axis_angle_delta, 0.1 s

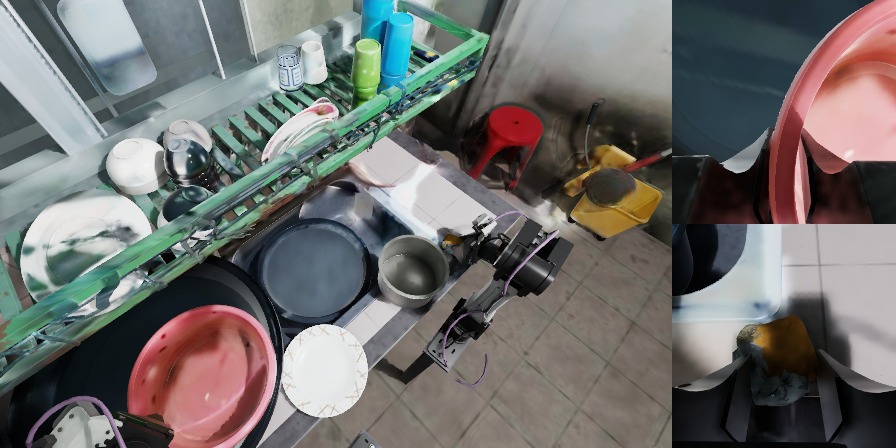R 154 -455 26, 94 -8 -32, -9 -100 -2, 48. L 322 392 285, 75 -9 -66, 10 -97 24, 19. Camera 72 188 966, 37 -39 -84, -73 -68 0

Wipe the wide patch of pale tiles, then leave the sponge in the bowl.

right position: -1.9 -3.7 -1.2; rotation: -0.09 0.61 -0.79 7.1; gripper: 0.4
left position: 0.0 0.0 0.0; rotation: -0.74 0.28 0.61 0.1; gripper: 0.0
